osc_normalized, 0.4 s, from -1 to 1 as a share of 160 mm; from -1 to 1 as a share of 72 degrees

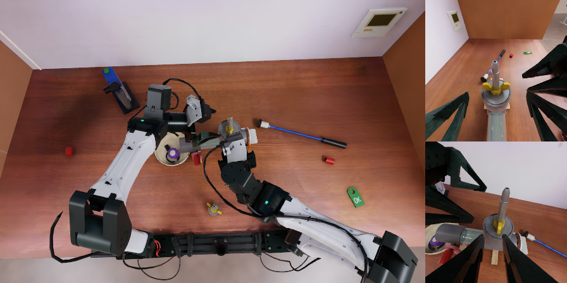R 288 -42 220, 92 15 -37, 20 -97 12, 26. L 346 5 236, 9 -93 -36, -99 -10 2, 84. Camera 37 15 903, 35 0 -94, -4 -100 -1

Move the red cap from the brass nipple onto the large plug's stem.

[-0.082, 0.123, 0.178, -0.208, -0.193, 0.269, 0.43, 0.005, 0.322, -0.243, 0.305, 0.113, -0.022, -0.85]
